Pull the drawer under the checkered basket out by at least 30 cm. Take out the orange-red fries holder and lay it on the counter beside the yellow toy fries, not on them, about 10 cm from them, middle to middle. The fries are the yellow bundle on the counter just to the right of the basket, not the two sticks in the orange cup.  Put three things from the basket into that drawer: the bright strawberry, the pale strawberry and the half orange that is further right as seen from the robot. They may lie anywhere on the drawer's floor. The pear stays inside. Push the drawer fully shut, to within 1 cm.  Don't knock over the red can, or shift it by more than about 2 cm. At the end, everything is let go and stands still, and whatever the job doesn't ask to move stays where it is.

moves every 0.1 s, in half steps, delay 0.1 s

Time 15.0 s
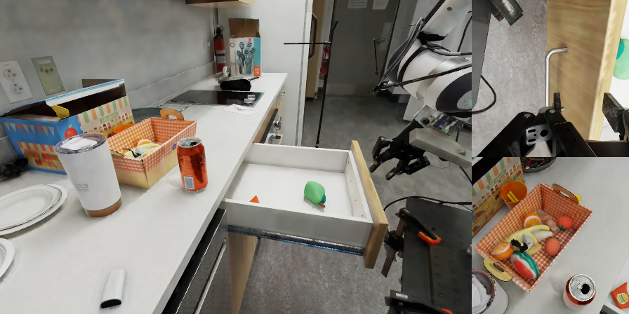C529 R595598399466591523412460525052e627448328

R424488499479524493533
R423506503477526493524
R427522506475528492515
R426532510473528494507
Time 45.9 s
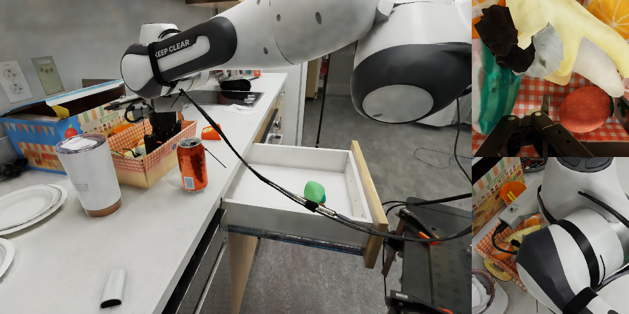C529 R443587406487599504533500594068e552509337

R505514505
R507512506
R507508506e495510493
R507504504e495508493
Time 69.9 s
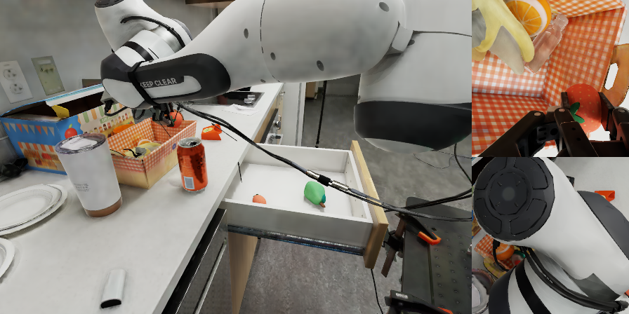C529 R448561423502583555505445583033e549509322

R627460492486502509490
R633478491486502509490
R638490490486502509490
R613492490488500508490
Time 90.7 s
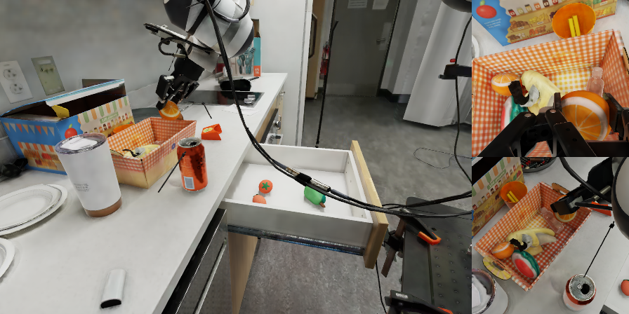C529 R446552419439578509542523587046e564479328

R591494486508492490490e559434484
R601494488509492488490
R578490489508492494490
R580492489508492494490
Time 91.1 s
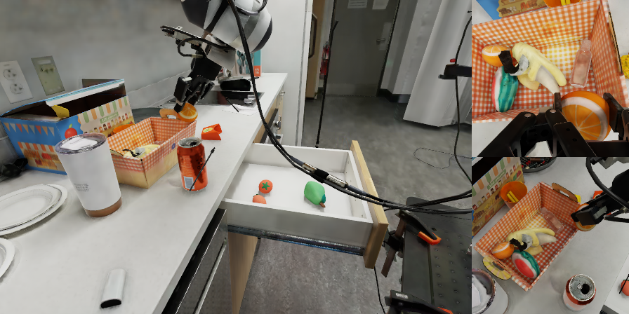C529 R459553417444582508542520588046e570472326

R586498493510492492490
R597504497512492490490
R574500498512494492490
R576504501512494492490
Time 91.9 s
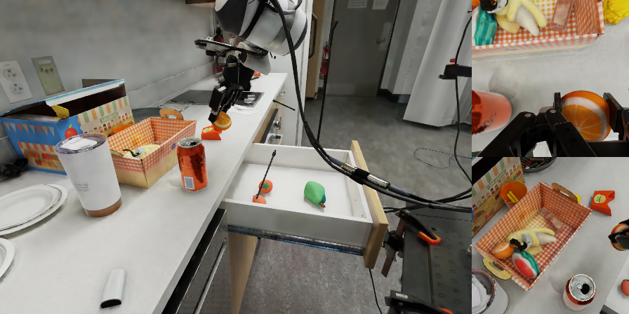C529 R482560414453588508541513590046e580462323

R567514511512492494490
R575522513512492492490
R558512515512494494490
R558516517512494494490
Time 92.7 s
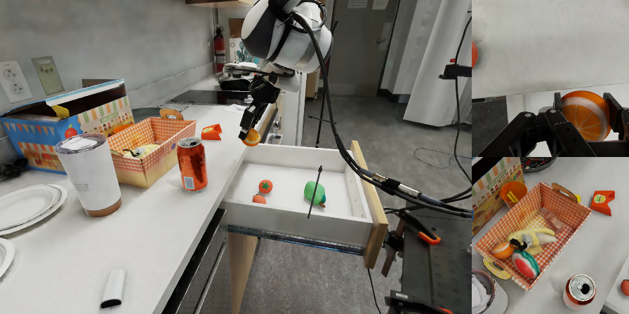C529 R502574414463592509538507592046e585459323

R550524524512492494490
R558534525514492493490
R545522528513494497490
R542530530513494495490e498504516
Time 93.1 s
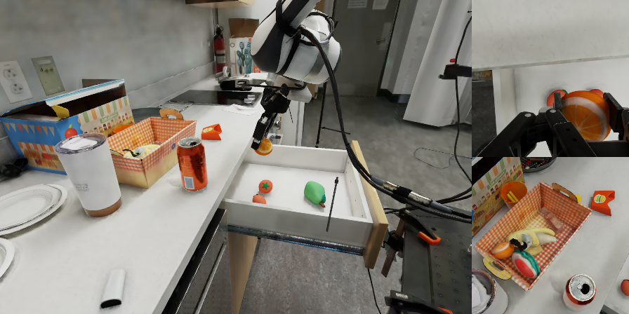C529 R510580413467594509537504593046e585459323

R540540532513494495490
R542552530514494493490
R532540532512496494490
R525548534514496493490
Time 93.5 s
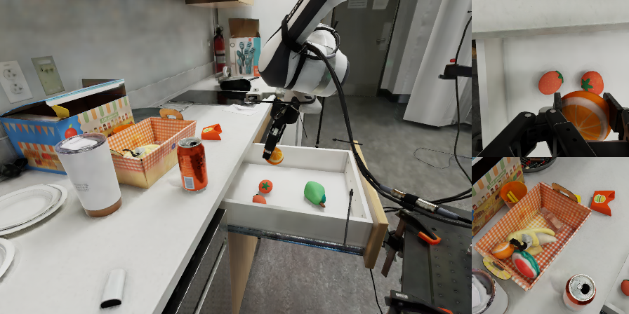C529 R519589412472595510534500594046e584460324

R521558535514494493490
R523572534515494489490
R518558537514496491490
R516566538514496491490
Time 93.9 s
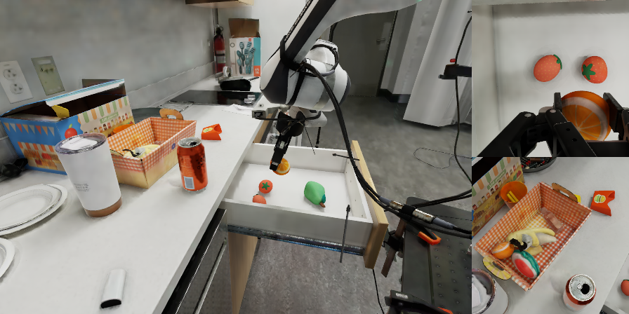C529 R524598411476597511532497595046e580463325

R510570537514494491490
R510576537514494491490
R505562540514494493490
R497558542513496497490
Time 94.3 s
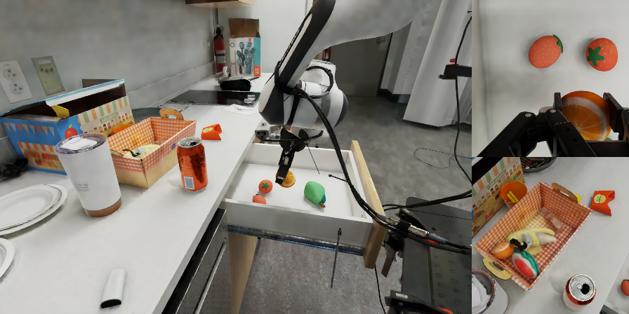C529 R528609410482598512530494595046e574468326

R488550544513498499490
R486544546510498500490
R485538548510498502490
R483532547510498502490
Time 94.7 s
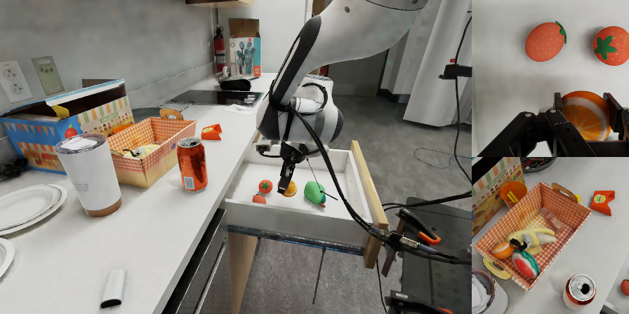C529 R529617409484598513530492595046e569472327

R484528546510498502490
R484524544510498502490
R485522542510498502490
R486520542510498502490
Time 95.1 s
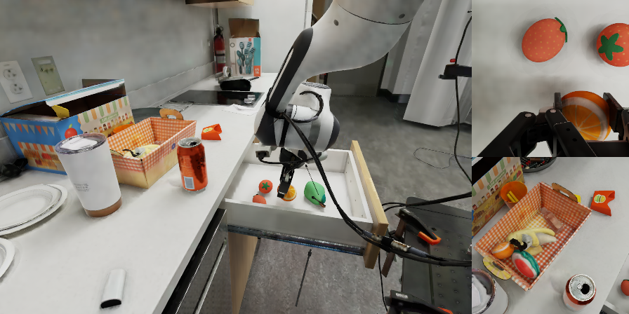C529 R529621410485598513530492595046e567475329

R486520542510498502490e485526529
R486516542510498502490
R486510542509498504490
R486504542509498504490
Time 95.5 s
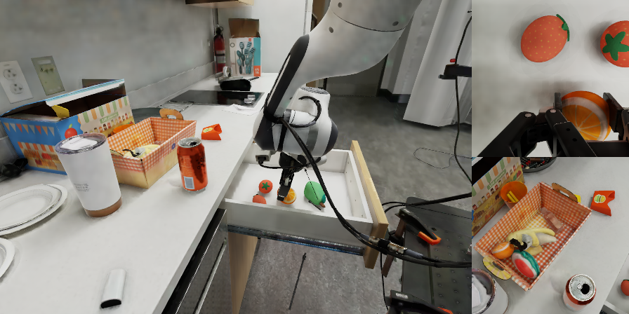C529 R530624410485598514529491595046e566477330

R486502542509498504490
R485500540508498502490
R485500538508498502490
R489502532508498502490
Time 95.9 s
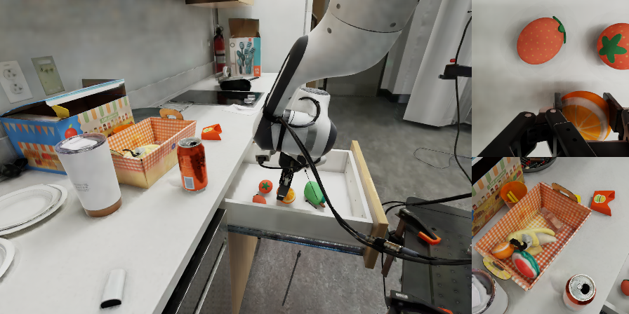C529 R529624411484598515529490595046e566477332

R493504523
R497504512
R499502504
hold
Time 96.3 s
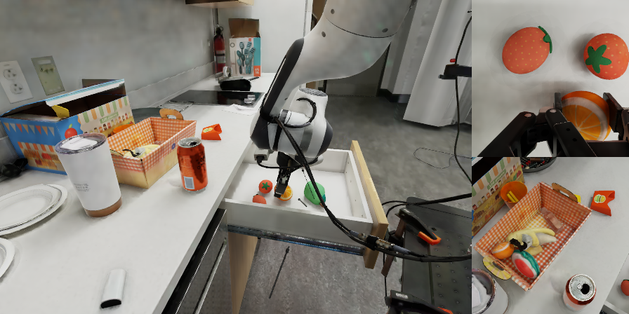C529 R528624415483597518528488595046e565479333

R499498496
R501496496
R501496496
R500496498
R501496496
R501496496
R501496496
R501496496
R501496496498500500529
R501496496498500500529
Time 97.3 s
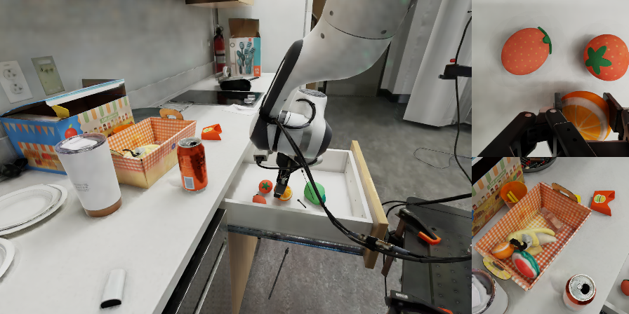C529 R528625415483597518528487595046e565479333

R501496496498500500529
R501496496498500500521
R500496498498500500512
R502498498
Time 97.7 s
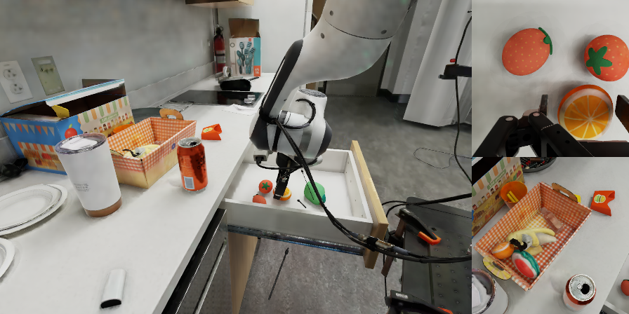C529 R527625415483597518528487595073e565479333

R502498498
R503500497
R503500497
R503500497
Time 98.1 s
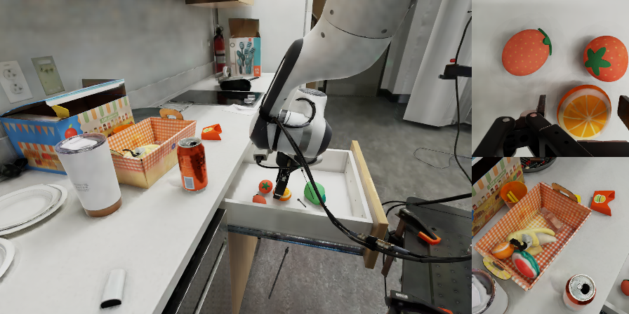C529 R527624415483597518528487595074e565479333

R503500497
hold
hold
R504452499497508497500
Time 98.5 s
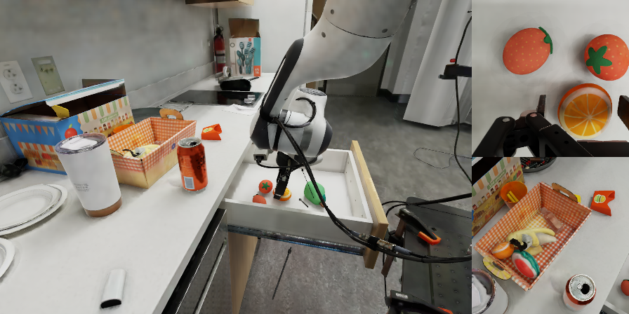C529 R528624415484597517528488595074e565479332

R507404497495512493500
R523366491492518490500
R536348477490520492500
R569360468488524491460
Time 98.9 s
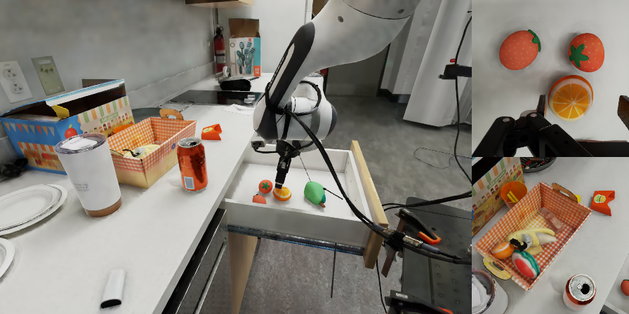C529 R529615417489598517532488594074e567475328

R593378468486524491460
R603416472488522491460
R597448479491518494460
R587468485495514497460
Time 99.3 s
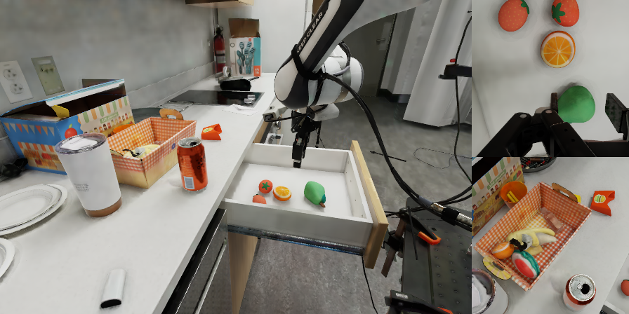C529 R545595413499599510543491590048e580462319

R557478494498508500460e551470503
R551482499498508500466e544474506
R552482506498508500476
R561482510498508500485
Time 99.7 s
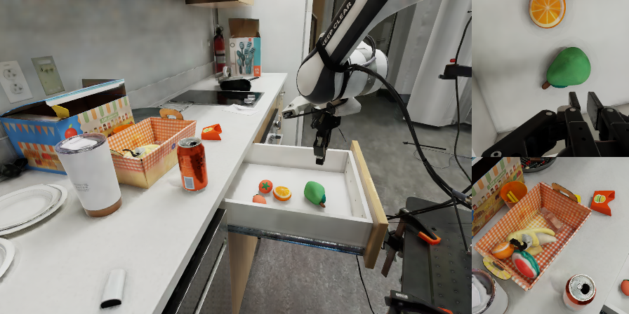C529 R559594410505600506549493587011e587457318

R544480514502506502494
R546480514502508502500
R550480515502508500500
R560480517500508498500
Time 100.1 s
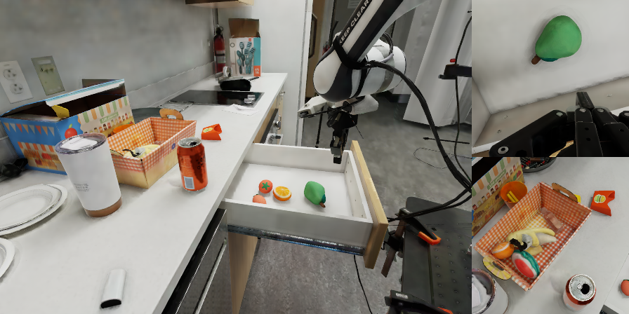C529 R571594408508600502553494584001e591455319

R542482522502506500500
R546480525502506500500
R551480528502506498500
R563478529502508498500
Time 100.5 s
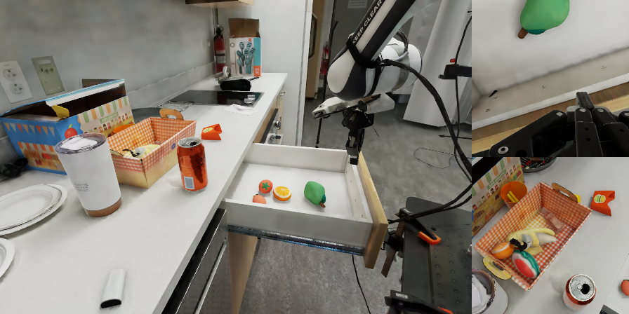C529 R583595407511599498558495581001e593454319

R546478531504504499500
R550480534505504497500
R556480535505502497500
R569482538505504495500
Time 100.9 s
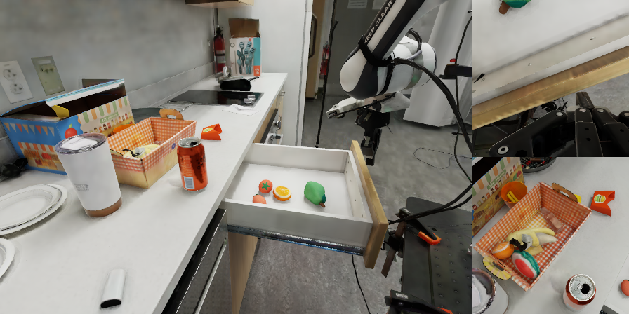C529 R594595405513599494563496578001e594454319

R558480542505502495500
R547506545507500495500
R536532549507498495500
R524542550509498498500
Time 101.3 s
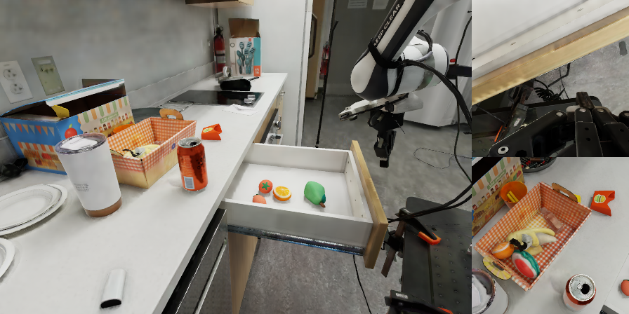C529 R603597404516598491566496575001e595454322

R500556555510496500500
R479562559512494503500e454538570
R462544561511494505500
R455522564512494503500
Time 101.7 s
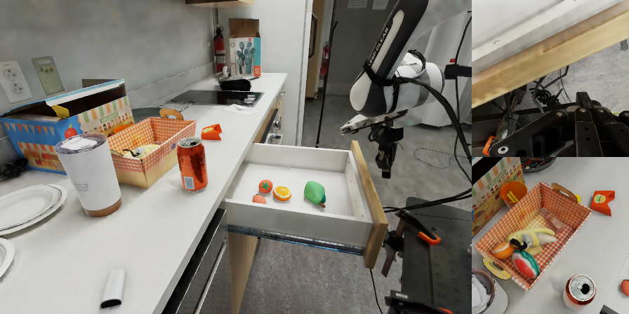C529 R606607403517598490567496574001e592456330

R458506568510494500500
R456498566510494500500
R457496564510496502500
R456496560510498502500
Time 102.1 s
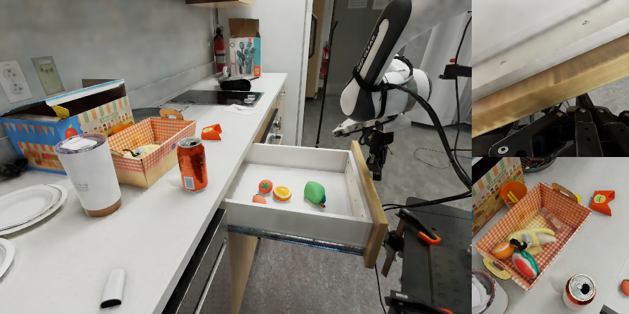C529 R601609406517598491566495575001e589458332

R444498559508496508500
R433500561510494512500
R411500566512492521500
R392500570513488525500
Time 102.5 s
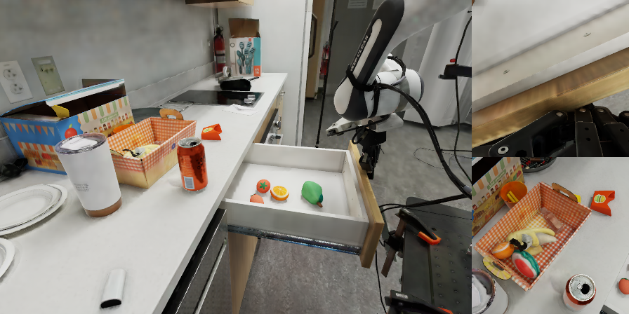C529 R596609408514599492565496576001e588459333

R403498568513490523500
R399498568515488526500
R396498569518488531500
R390498570519488533500
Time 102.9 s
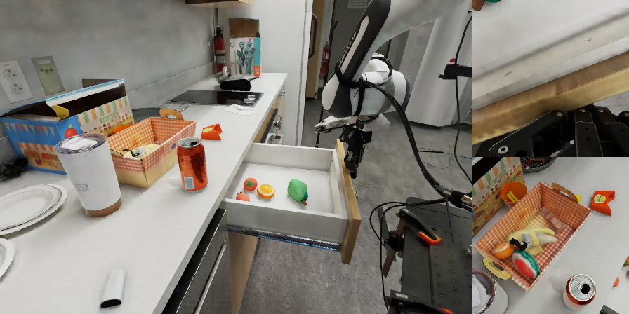C529 R584610412505600495563501578001e587460335

R408496563516490528500
R408496561517490526500
R404496563516490528500
R395498567518488531500
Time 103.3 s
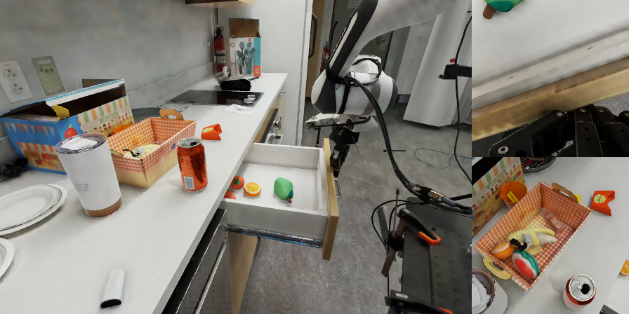C529 R571610416492600499560505580001e588461338

R408496561517490526500
R404498563517490526500
R402502564519490527500
R395506567518490529500
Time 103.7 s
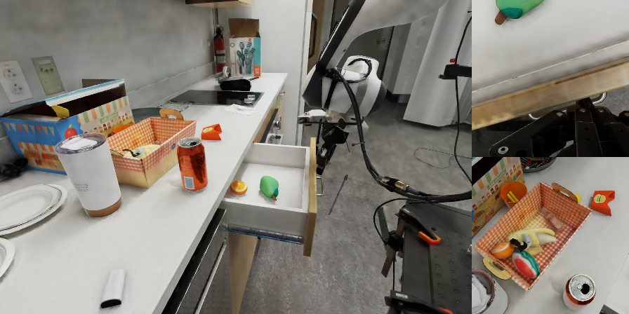C529 R559610419479598503556510583001e588462341

R414510563518492522500
R412512564518494522500
R408516563519494525500
R400518564521492527500
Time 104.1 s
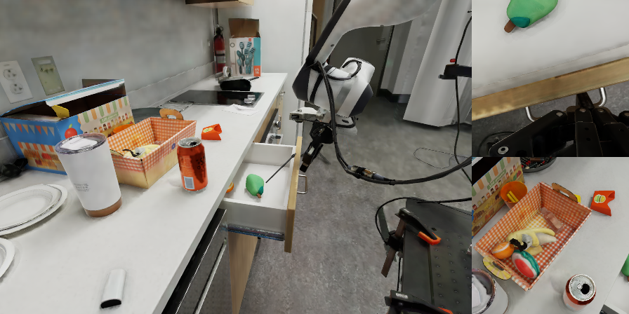C529 R547609423466594507551513585001e587464344

R417518559518494520500
R413518560518494522500e475544548
R407520559519494525500e475546550
R398520561520492529500
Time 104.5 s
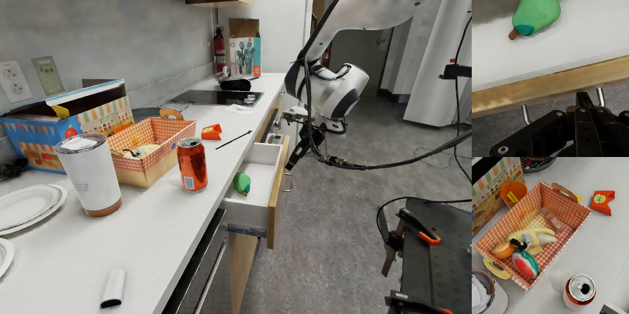C529 R536609427455589511547513587001e584467346

R416520555515494524500
R412522556514496521500
R405522557514496521500
R399526555514496521500
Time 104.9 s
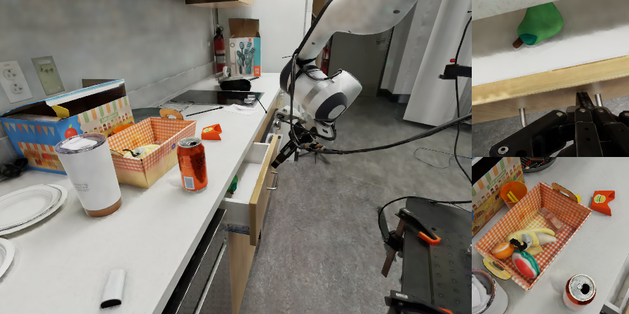C529 R524608431444582514543513589001e583470350

R413526550513496517500
R420526548510498512500
R430526546508500508500
R439526542507502504500
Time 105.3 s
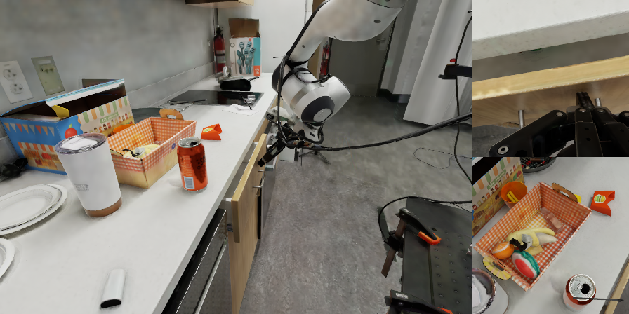C529 R513608434438577516539513591001e579474352

R446528539505504503500
R453528537504506501500
R462528534502506500500
R466528531502506500500
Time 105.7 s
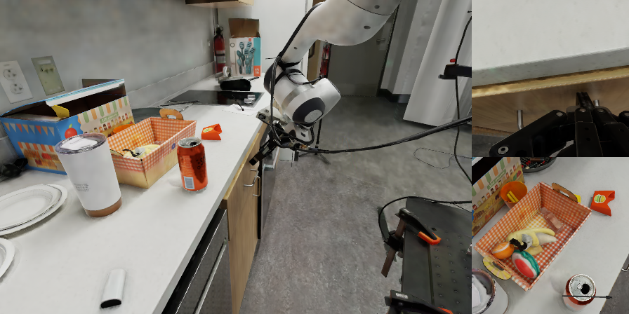C529 R506608436436575516537512592001e577477353

R471530530502506498500
R472530526500506498500
R472530526501506496500
R476530525501506496500
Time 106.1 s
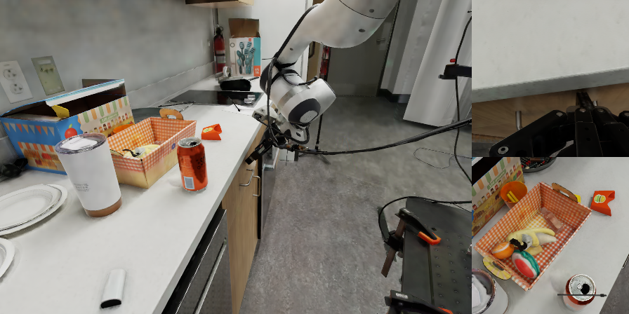C529 R503608438435575516538513592001e576479354

R483530523503506497500
R487530520503506497500
R490530518503506497500
R490530518503506497500
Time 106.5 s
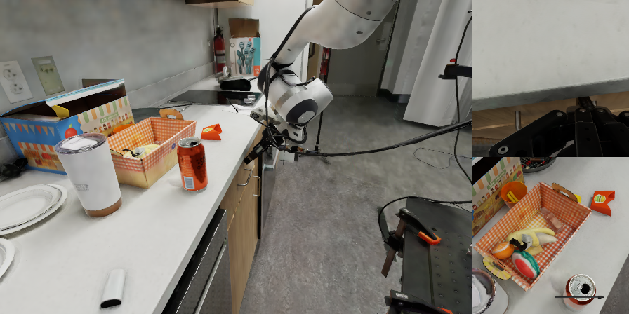C529 R502608439435575516538513592001e575480354

R490530518501506496500
R488526516
R487518513
R487508511
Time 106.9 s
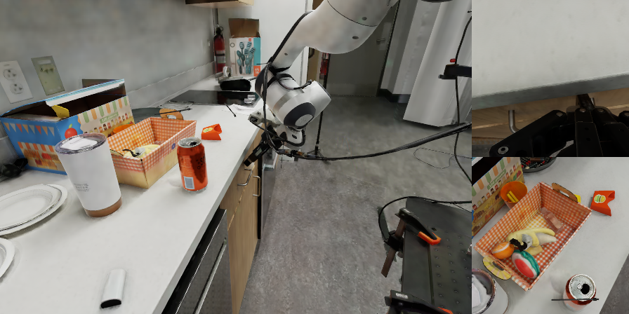C529 R502611440438577518540511591001e574481355

R486498509
R484490507
R485486505
R483484502
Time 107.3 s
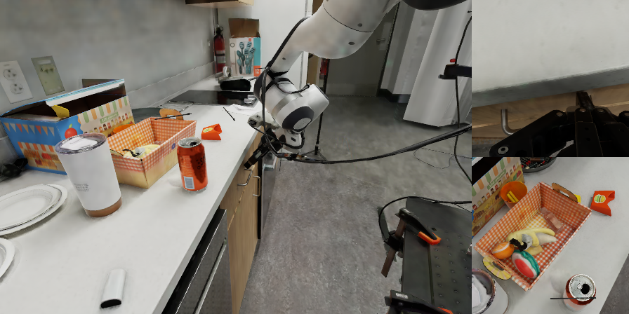C529 R503614441439577518541511591001e573483356

R483484502
R483484502
R483484502
R483484502
R483484502
R512480494501500506540
R540474486501500506540
R562472479501498506540
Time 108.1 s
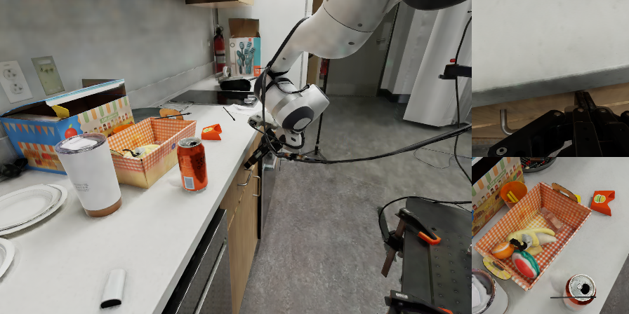C529 R503614441439577519542511590008e573483356

R577434468501496504540
R589396459501494504532
R591360453499494504523
R576380452499492504515
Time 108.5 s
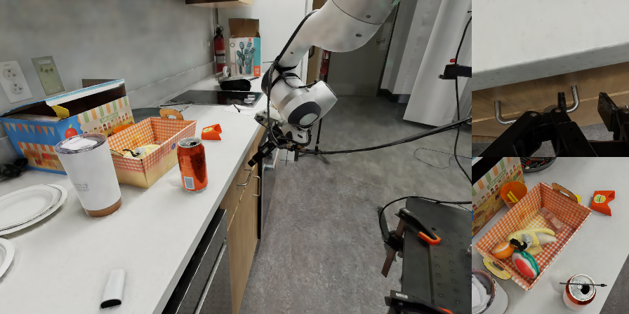C529 R509609442439576521543510590043e577479355

R580376444497494503506
R566418443494494501500
R557450445494494499500
R546476449494496499500
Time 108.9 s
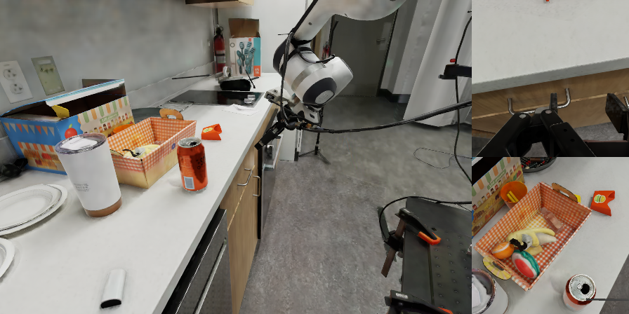C529 R514593441437575522542509590053e585468351

R541492456494496499500
R536496459494496499500
R533496462494496499500
R530492466494496499500
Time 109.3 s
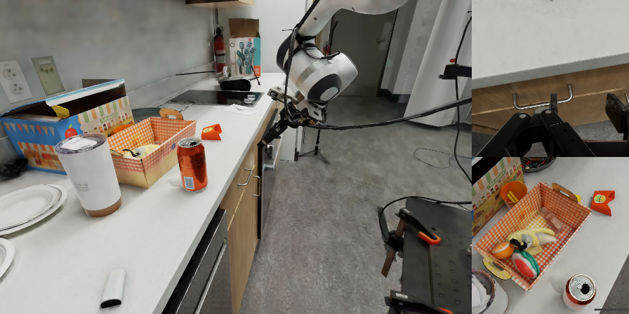C529 R516592439437575521541510591053e588466349

R525494471
R517498477
R510504484
R504508493
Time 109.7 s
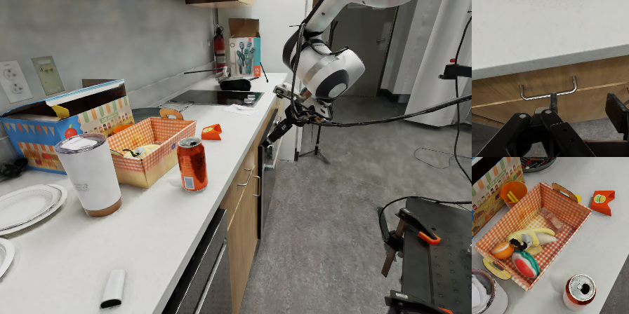C529 R519590436437575518540511591053e590463347

R500508500
R497506503
R496504507
R498504508
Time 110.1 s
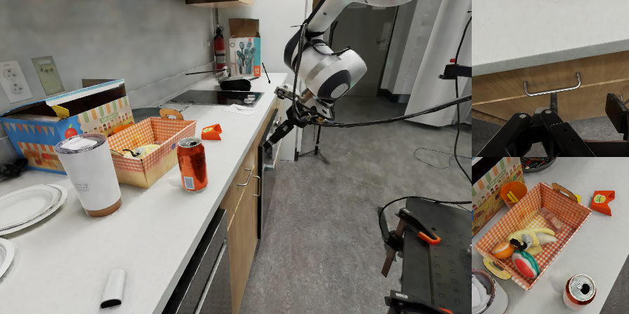C529 R520590435437576518540512591053e591463347

R498504508
R496504507
R496504507
R496504507
R496504507
R496504507
R497504505
R499504504
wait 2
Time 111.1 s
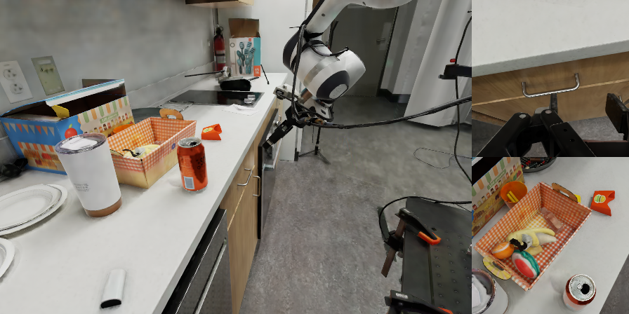C529 R519591435437576518540512591053e590463347

hold
hold
hold
hold
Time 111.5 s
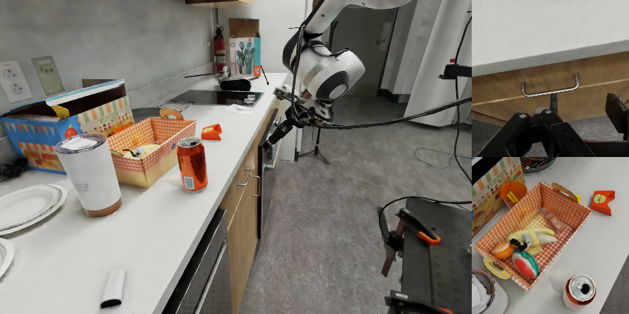C529 R519591435437576518540512591053e590463347

hold
hold
hold
hold
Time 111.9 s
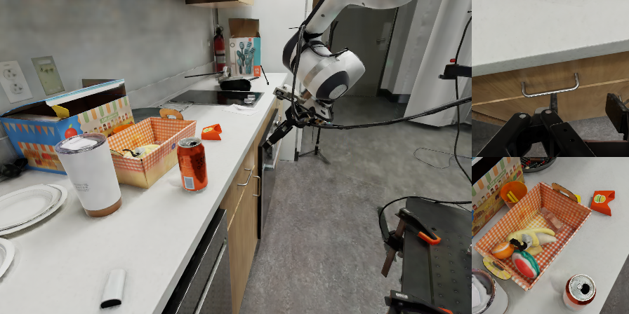C529 R519591435437576518540512591053e590463347

hold
hold
hold
hold
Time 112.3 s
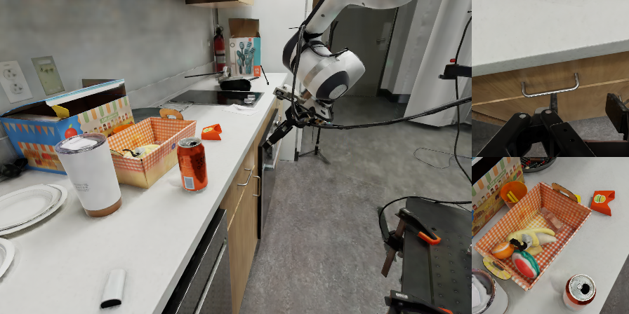C529 R519591435437576518540512591053e590463347

done
